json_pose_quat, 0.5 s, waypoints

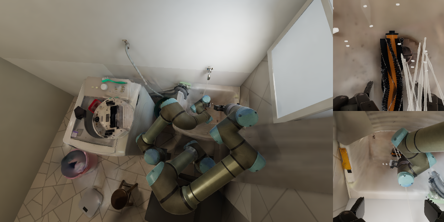R 377 -263 612, 49 2 -87, -1 100 2, 87. L 588 -151 42, 10 10 -99, -98 15 -9, 63. Camera 51 -45 1375, 32 19 -93, 15 -98 -15
{"right": {"position": [0.377, -0.263, 0.612], "rotation": [0.254, -0.001, 0.967, 0.012], "gripper": 0.087}, "left": {"position": [0.588, -0.151, 0.042], "rotation": [0.072, -0.652, 0.755, 0.003], "gripper": 0.063}}

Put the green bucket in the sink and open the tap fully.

{"left": {"position": [0.591, -0.150, 0.028], "rotation": [0.073, -0.652, 0.755, 0.004]}}
